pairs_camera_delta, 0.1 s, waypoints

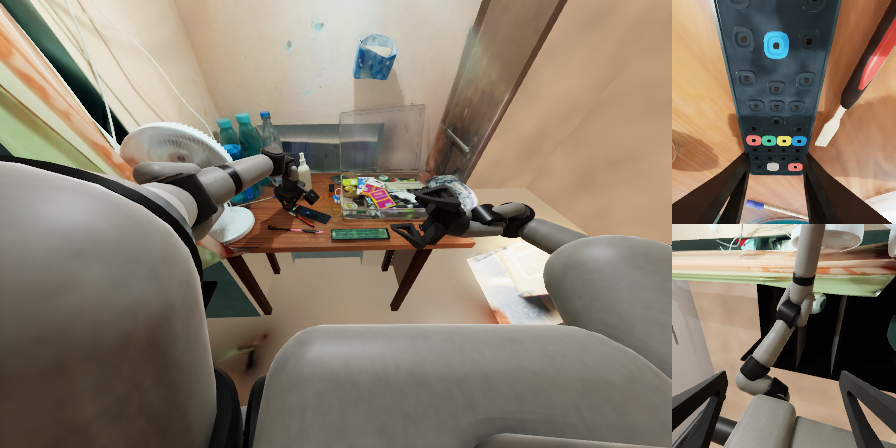R 147 -23 393, -95 -18 -24, -30 69 66, 89. L -176 -73 720, -18 64 75, -45 62 -64, 41. Base. Camera 461, 0 -72 -70

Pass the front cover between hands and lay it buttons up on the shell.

R: rotation rx=-0.1 ry=+0.4 rz=+0.0 grip=-28 | L: position x=+0 y=-4 z=-4 rotation rx=-0.3 ry=-0.6 rz=-0.4 grip=-8 | base forward=+0 left=+0 turn_left=+0.0
